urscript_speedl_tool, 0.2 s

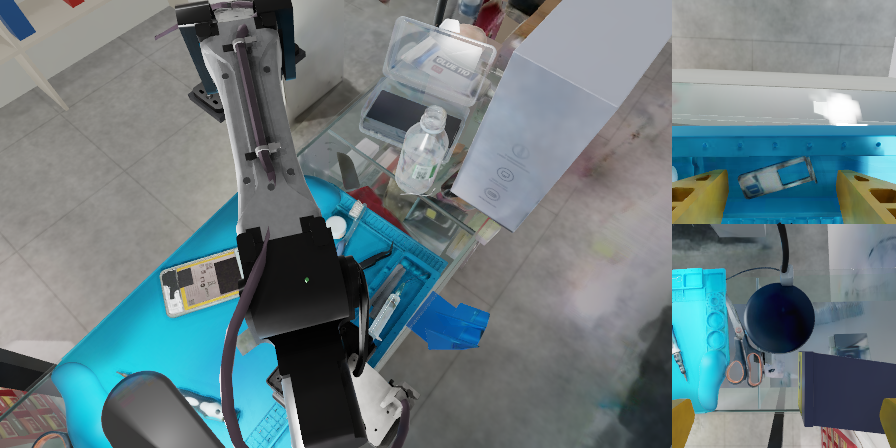R -373 247 -100, 38 86 -33, -66 0 -75, 94. L 3 543 64, 15 98 -15, -62 -2 -79, 56. Camera 560, 1 89 45, 100 -1 0

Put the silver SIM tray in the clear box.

speedl(in_tool([0.000, 0.000, 0.000, 0.00, 0.00, 0.00]), a=5) # right
rq_move(0) # right
speedl(in_tool([-0.002, 0.001, 0.010, 0.02, 0.00, 0.01]), a=5) # left
rq_move(104) # left
